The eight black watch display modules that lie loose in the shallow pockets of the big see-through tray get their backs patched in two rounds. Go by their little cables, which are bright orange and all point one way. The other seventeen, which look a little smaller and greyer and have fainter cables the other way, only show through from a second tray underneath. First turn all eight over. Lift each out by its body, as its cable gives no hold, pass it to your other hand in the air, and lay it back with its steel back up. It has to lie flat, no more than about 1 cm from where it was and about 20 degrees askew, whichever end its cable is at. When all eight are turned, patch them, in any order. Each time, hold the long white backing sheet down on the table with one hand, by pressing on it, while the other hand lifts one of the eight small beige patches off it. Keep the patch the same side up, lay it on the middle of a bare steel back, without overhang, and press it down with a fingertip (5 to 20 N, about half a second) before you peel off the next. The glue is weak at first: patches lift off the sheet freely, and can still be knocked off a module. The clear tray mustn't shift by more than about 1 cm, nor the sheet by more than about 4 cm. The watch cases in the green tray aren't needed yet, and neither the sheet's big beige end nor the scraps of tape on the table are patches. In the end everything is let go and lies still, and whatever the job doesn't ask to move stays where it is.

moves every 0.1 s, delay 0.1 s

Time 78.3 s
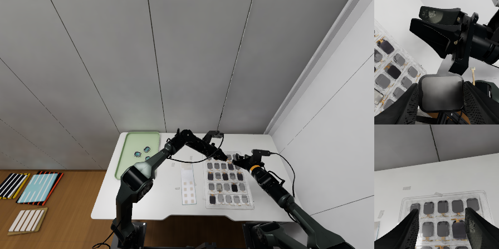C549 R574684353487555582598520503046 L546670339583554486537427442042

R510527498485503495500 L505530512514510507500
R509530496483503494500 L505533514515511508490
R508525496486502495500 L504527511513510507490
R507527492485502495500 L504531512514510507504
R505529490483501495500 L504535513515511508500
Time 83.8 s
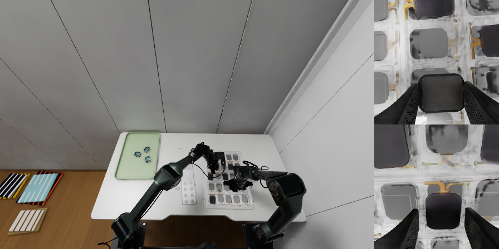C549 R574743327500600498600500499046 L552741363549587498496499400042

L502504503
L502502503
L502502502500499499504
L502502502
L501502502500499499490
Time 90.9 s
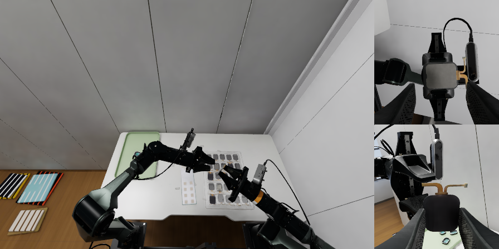C549 R534642313421486560557519580033 L526642316596523486524403506048

R500499500500500500490
hold
R500500500500500500504
hold
R500501500500500500490
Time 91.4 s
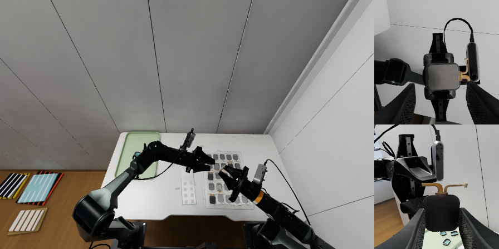C549 R534642313421485560557519580033 L526642316596523486524403506048

L507500498500500500513
R500501500500500500504 L513500496500500500513
L512500497500500500507
R500501500500500500490 L513502500
L513504502
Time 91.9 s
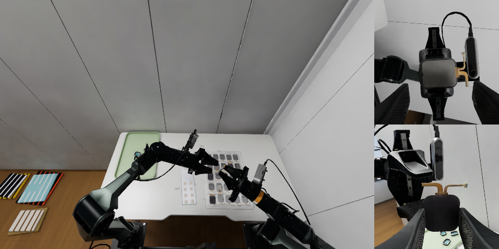C549 R534642313421485560557519580033 L528641314596522484523403505060

R500501500500500500504 L513505502
L512505502
R500501500500500500490 L509504503
L509504503
R500501500500500499504 L510504503
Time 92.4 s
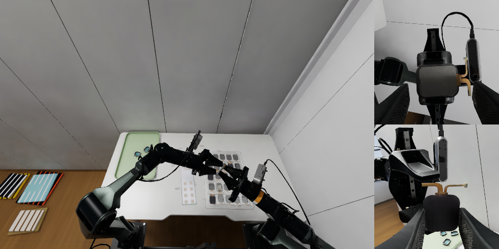C549 R534642313421485560557519580033 L532642313596522484523403505060

L511505502
R500500501500500500490 L509505503
L506504503
R500500500500500500504 L504503503
L503503503
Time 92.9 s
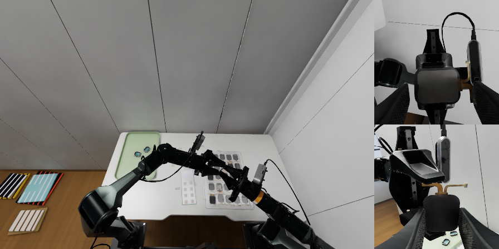C549 R534642313421485560557518580033 L535642313596522484523403505060

R500500500500500500490 L503503503
L503503503
R500500500500500500504 L502503503
L501502502
R500500500500500500490
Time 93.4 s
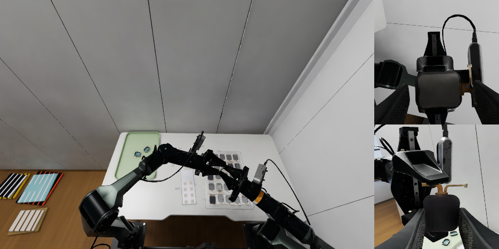C549 R534642313421485560557518580033 L535643313596523485524403506060

hold
R499500500500500500504
hold
R500500500500500500490 L500500500500500500474
L500500500500500500474
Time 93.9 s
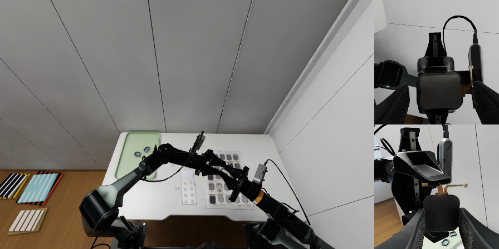C549 R534642313421485560558518580033 L535643313596523486524403506054

R500500500499500500504 L500500500500500500487
L500500500500500500493
R500501500499500500490 L500500500500500500493
L500500500500500500493
R500501500500500500504
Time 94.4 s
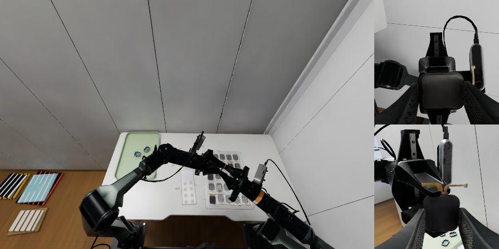C549 R535641313422485560558518580033 L535643313596523485524403506042

hold
R500501500500500500490
hold
R500501500500500500514
R500501500500500500513
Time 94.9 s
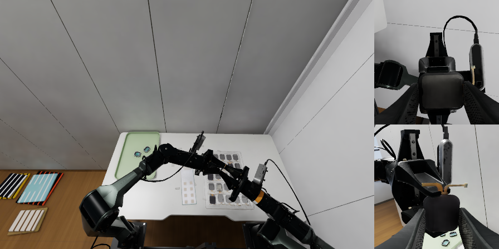C549 R535641313422485560558518580033 L535643313596523485524403506042

R500501500500500500508
hold
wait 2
R506501496
R513502491
R520495502501505501500
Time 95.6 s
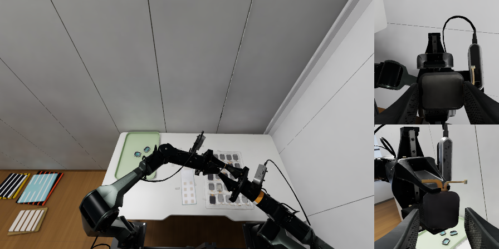C549 R535642313421485560558519580045 L535643313596523485524403506042

R525488515502509502500
R524486527501512501500
R522487532499513500500
R520490536497514499500
R521495539496515498500 L497500501501500501490
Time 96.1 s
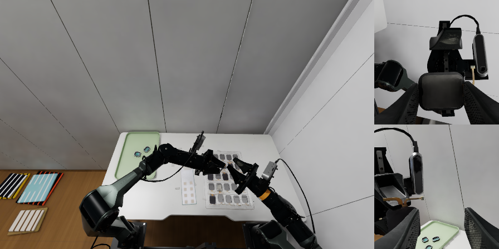C549 R545639321431484571568519570045 L535643313596523485524403506042

R523500542494516497500 L495501502502501501490
R525501542494516496500 L493502503503501502504
R526503542493516496500 L498508505507503504500
R527505541493516496500 L504515506511506506490
R526507539493516495500 L508519506512508507490
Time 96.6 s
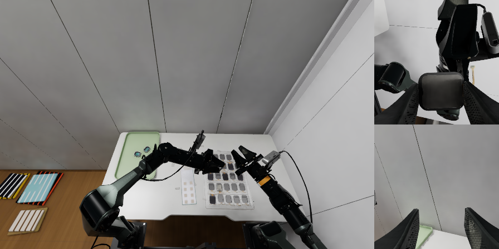C549 R553639337447493584582522554045 L535644315596525486526403502041

R527509539492516495500 L511524507513508509504
R528511538491516495500 L512526506514509509500
R527512536491515495500 L512525504514509508490
R527515534490514494500 L513526504514510508490
R527518534489514494500 L514527504514510508504
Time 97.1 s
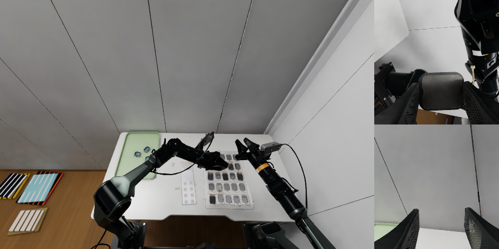C549 R563645352465507593592522533045 L541653319591537482534408482041

R526519531489513495500 L513526504513510508500
R525520528489512494500 L513528504514510508490
R525524528487512494500 L514530505514510508490
R523522524488511494500 L512527504513509508504
R523526523487510494500 L513529504514510508500
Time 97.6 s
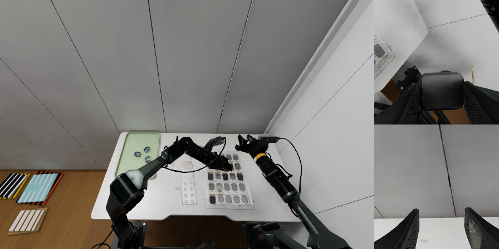C549 R571653363479524595597519516045 L547662322585548479539415463041

R523529522486510493500 L514531505515510508490
R520525519487509494500 L512527505513509507490
R519529516486508494500 L512530505514510507504
R518532515484508494500 L513532506515511507500
R516528513486506495500 L511528504513510506490
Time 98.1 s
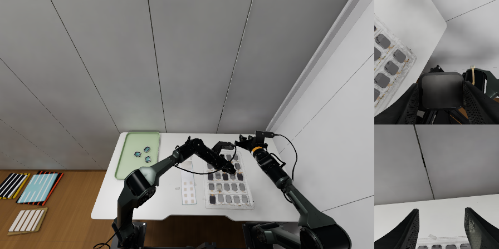C549 R578667372494545589599513500045 L554675324577560479540429442041

R515531510484506495500 L512531504514510507490
R514534509483505495500 L513533506515511507504
R511529507486504495500 L511527505513509506500
R510532505484503495500 L511531506514509506490
R509536503482503495500 L513534506515510506490
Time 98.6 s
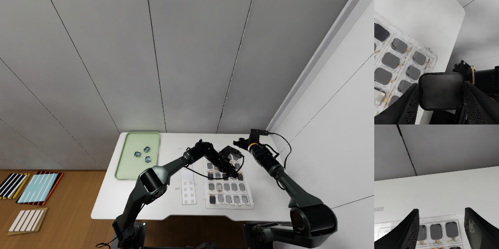C549 R582681375503564577600505492045 L560687326568570480536444426042

R508529502485502496500 L511527506513509505504
R506532499484502497500 L512530506514510506500
R504535498482501497500 L514533507516511506490
R504528498485501497500 L511527505513509505490
R502530495484500498500 L510531504514509505504
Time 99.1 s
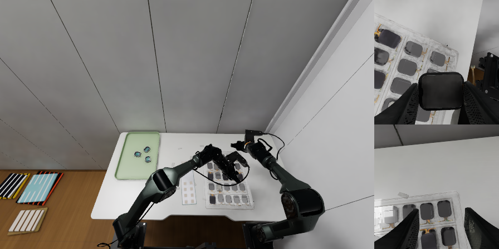C549 R583696375507580559600499490045 L565700328560578484527460412042

R500533493482499498500 L512534505515510505500
R500527495485499499500 L511526506514509504490
R498529492483498499500 L511529505514510504490
R496531490482497499500 L512533505515511505504
R497526491485497500500 L510528505513509504500
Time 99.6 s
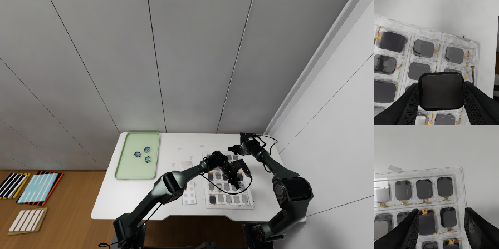C549 R582707373507591542600496493045 L570712328554583488517475405042

R495527488484497500500 L510531503513509504490
R493528487483496501500 L510534503514510504490
R494525488485497501500 L510530504513509503504
R492527486484496502500 L507532503511507502500
R492526486485496502500 L504531503508505501490
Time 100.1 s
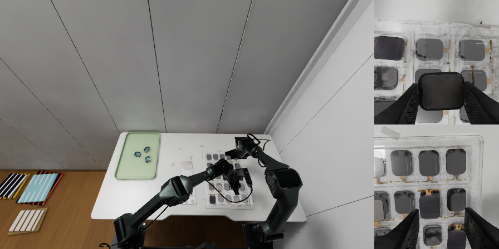C549 R579720368504598520600496499045 L574726328548588495504492400042

R492524486486496502500 L502529504506504501490
R495516490490497501500 L500522503504502501504
R497514493493498501500 L498513503503501502500
R498513496495499500500 L498505502502501501490
R499512497496499500500 L498501502
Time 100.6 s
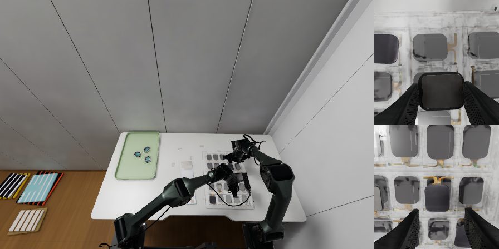C549 R576730364501600504600499504045 L575737328547588498499498400042

R499511498 L499500503502500500504
R499509498 L499500502
R499508498498499500500 L499500502501500500490
R499509498 L498500501
R499510498 L499498501501500500504
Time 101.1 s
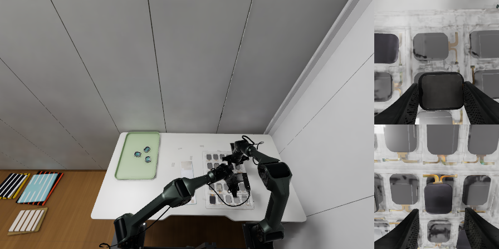C549 R576734362501600500600499504045 L575737328547588498498499400042

R499508499499499500500 L499498501
R499505499 L500497502501500500490
R499503499 L501497501
R500502499 L501497500500500500504
L501497500
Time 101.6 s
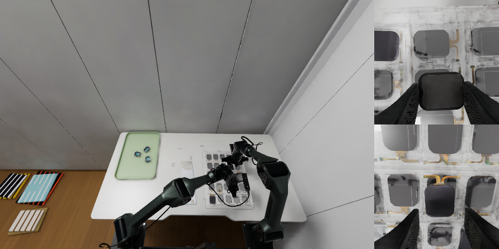C549 R576736362501600499600500505045 L575738328546589499498500400042

L501498500500500500490
hold
L499500499499500500504
hold
L499501499499500500490
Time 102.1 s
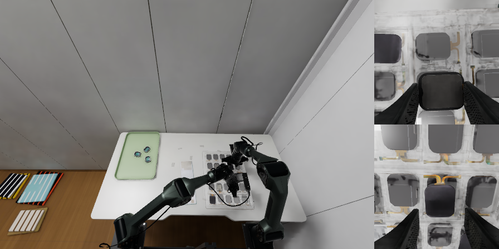C549 R576737362501600499600500505045 L575737329547588500498500400042

hold
L499501499499500500504
R499505501 L499506499
R499509501 L499510499500500500490
R499510501 L500512500
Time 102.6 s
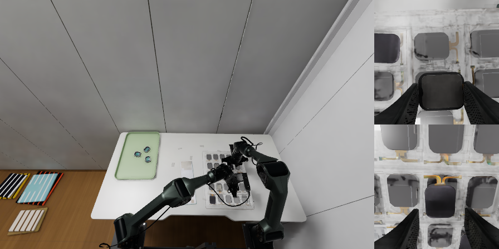C549 R575737362501600499600500505045 L575737328547589499498500400042

R500509501 L501511501501500500504
R500508501 L502511501
R500508501 L501514501500500500490
R500508501 L501515501
R500507500 L502513501501500499504
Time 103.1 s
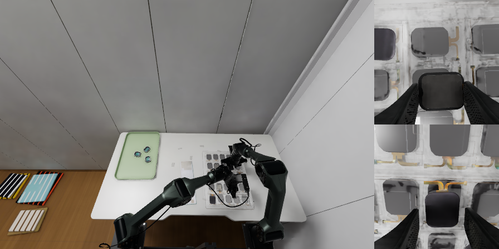C549 R575741362500600499600500506045 L575740328546589499498499400042

R500504500 L502510501
L501508501500500499490
L501507501
L501506501500500500504
L501506501
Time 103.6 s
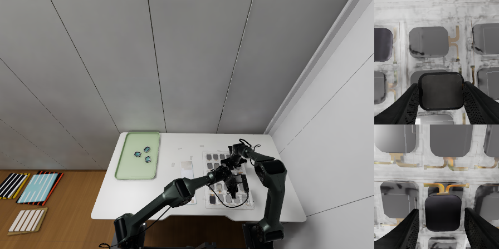C549 R575743362500600499600500506045 L575741328547588498497500400042

L501504502500499500490
L501501502
L501500502501500499504
hold
L500501501500500500490
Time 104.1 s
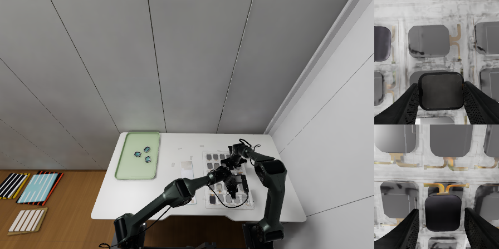C549 R575743362500600499600500506045 L575742328547588499498500400042

hold
L499501500500500501504
hold
L499500500500500501490
R500500500500500500481 L499500500500500501514
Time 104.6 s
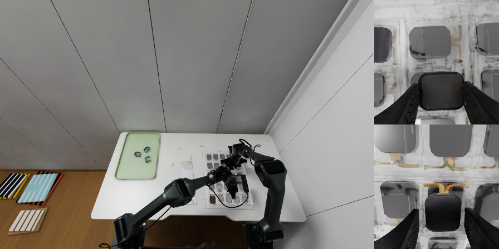C549 R575743362500600499600500505045 L575743328547588499498500400042

R501500500500500500481 L499500499500500500506
R501500500499500500491
R501500500499500500493
R501500500500500500493
R501500500499500500493
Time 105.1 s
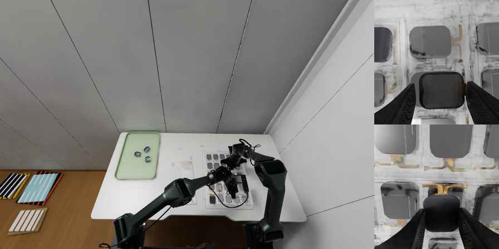C549 R575743362500600499600500505033 L575743328547588499498500400048

hold
R500493500 L500494500
R500487500 L500487500
R508477503503501500490 L498473501497498499500
R515467507506502499490 L497460503495495498500
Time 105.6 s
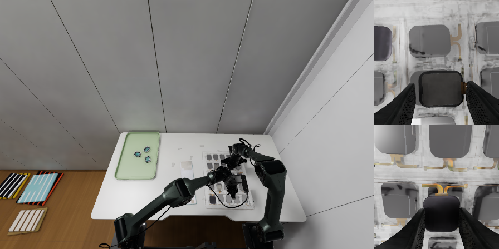C549 R575742362500600498600500505033 L575742328547588499498500400048

R522456514513503497504 L493448506490489496500
R527451517517505495500 L489442508486485494500
R527450518521505495490 L484442509483482493500
R525450519523506495490 L482445509481482493500
R520450519525505496504 L481449506481482493500
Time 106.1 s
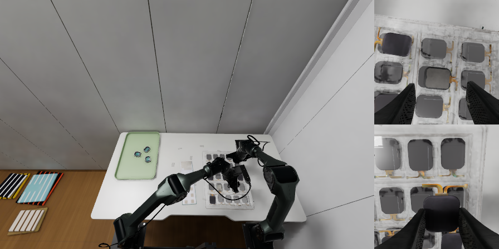C549 R583726367505599516600495500033 L572722330553585494513486402048

R516449518526505497500 L481451503480482493500
R512448516526504498490 L480453502480482492500
R509447514526503499490 L480453502481483492500
R504446511527502501504 L480453502481483491500
R500445508527500502500 L480454501481483491500
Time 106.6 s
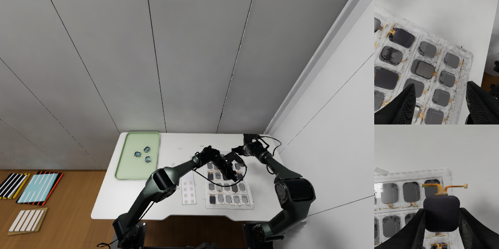C549 R588707373510588547599494491033 L563703332563577489534460415048

R495445505527499503490 L479454500480483491500
R491444502526497504490 L479455499480484490500
R486445498526495505504 L479456499480484490500
R480445495526493506500 L479457499481484490500
R475447490525491507490 L478458498481484490500
